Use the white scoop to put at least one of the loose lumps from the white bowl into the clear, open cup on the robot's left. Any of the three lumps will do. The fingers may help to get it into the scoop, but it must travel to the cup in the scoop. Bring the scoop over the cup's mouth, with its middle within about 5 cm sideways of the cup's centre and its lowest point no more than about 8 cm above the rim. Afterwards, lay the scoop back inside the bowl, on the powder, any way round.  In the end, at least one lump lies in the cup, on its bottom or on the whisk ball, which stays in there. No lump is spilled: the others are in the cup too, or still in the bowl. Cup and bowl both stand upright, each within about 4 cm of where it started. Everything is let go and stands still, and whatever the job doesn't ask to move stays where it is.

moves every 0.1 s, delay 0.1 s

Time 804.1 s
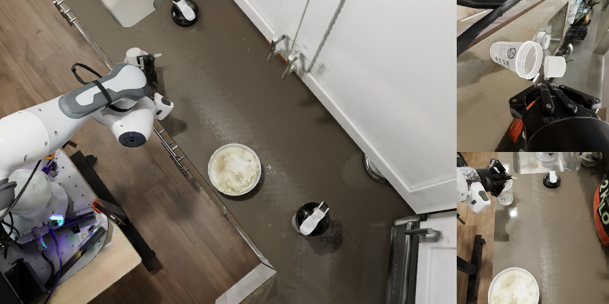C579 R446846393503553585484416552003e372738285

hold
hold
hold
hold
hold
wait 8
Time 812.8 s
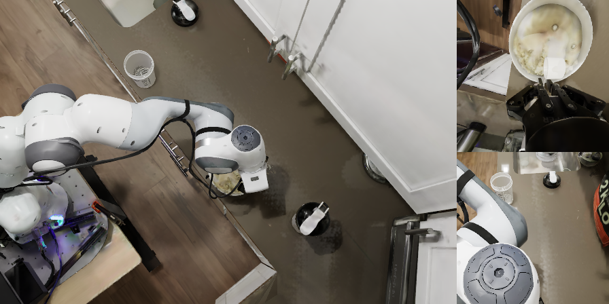C579 R525869299511598482554509583018e406761315

R497465499
R491449497500500501540
R483437496500500502540
R473432495500500502540
R466432494501500502540
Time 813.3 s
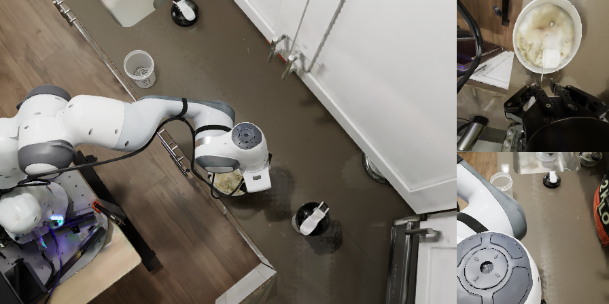C579 R527857298514597481554508583035e403758313

R465446495501500503540
R466461495501500503539
R471479497501500504529
R477491498500500504519
R481498498500500504510
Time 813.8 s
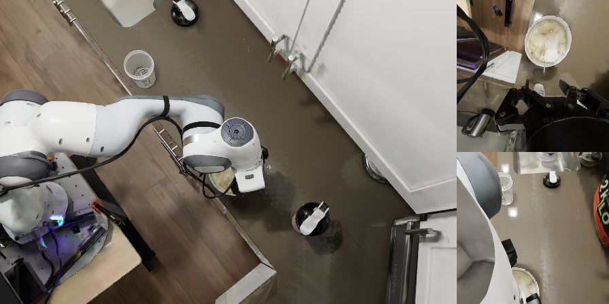C579 R521840296514597482555507583084e394750308

R483500498499500503500
R484499498499500503500
R485497498
R487496499
R491496500
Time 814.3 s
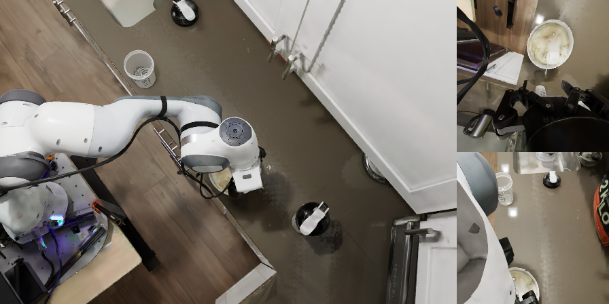C579 R519840296513597481554509583088e393749307

R494497500
R497499500
hold
hold
R502501500
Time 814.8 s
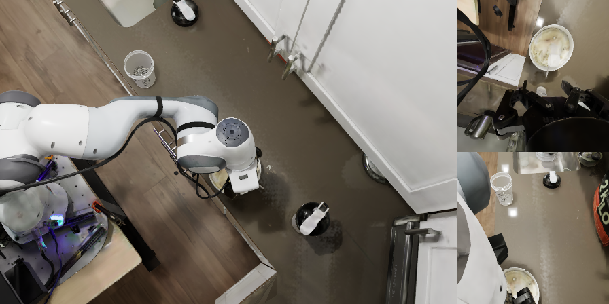C579 R516839296511598482554509583088e391748306

R503501500
R503501500
R503501500
R503501500
R503501500
R503501500
R503501500
R503500500
R503500500
R503500500
R503499500
R502499500
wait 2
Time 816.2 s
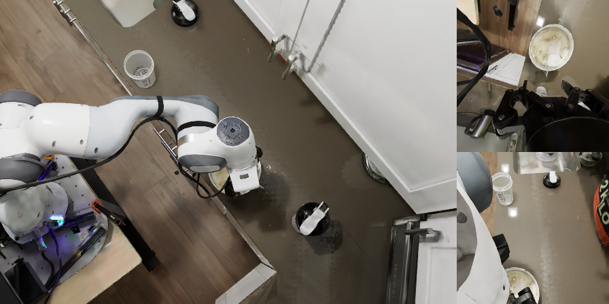C579 R517839296511598481554509583088e392748306

hold
hold
hold
hold
hold
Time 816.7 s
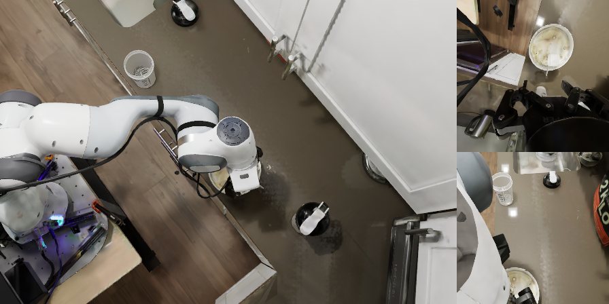C579 R517839296512598481554509583088e392748306

hold
hold
hold
hold
hold
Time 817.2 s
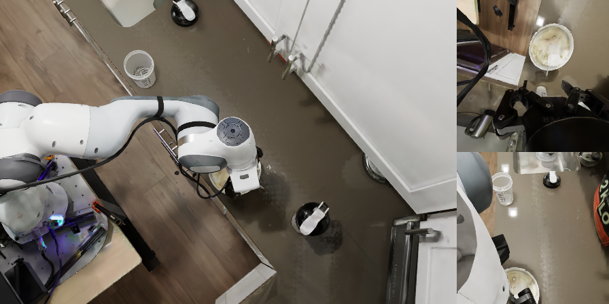C579 R517839296512598481554509583088e392748306

hold
hold
hold
hold
hold
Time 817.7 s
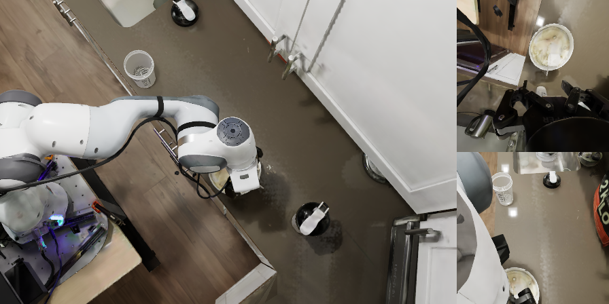C579 R517839296512598481554509583088e392748306

done
